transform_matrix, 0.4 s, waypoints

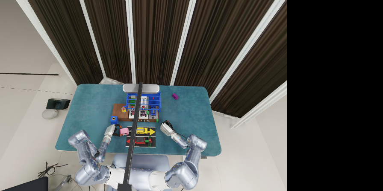R 450 -216 75, 67 -23 -71, 33 94 0, 30, tips -22 97 108, -39 121 132, -34 77 77, -48 82 64, -65 80 58. L 364 177 57, 18 -79 -59, 98 21 0, 54, tips -4 91 126, 11 134 149, 13 82 72, 32 78 72, 49 80 66. Camera -93 -35 1273, 56 3 -82, 5 -100 0
right matrix: -0.667 0.329 0.669 0.450 0.231 0.944 -0.234 -0.216 -0.709 -0.001 -0.705 0.075; gripper: 0.030; thumb: -0.022 0.097 0.108; index: -0.039 0.121 0.132; middle: -0.034 0.077 0.077; ring: -0.048 0.082 0.064; little: -0.065 0.080 0.058
left matrix: -0.121 0.977 0.176 0.364 0.573 0.214 -0.791 0.177 -0.811 0.005 -0.586 0.057; gripper: 0.054; thumb: -0.004 0.091 0.126; index: 0.011 0.134 0.149; middle: 0.013 0.082 0.072; ring: 0.032 0.078 0.072; little: 0.049 0.080 0.066

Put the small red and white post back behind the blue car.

right matrix: -0.665 0.328 0.671 0.485 0.232 0.945 -0.233 -0.228 -0.710 0.001 -0.704 0.041; gripper: 0.029
left matrix: -0.121 0.977 0.176 0.364 0.573 0.214 -0.791 0.176 -0.811 0.005 -0.585 0.057; gripper: 0.061; index: 0.011 0.133 0.148
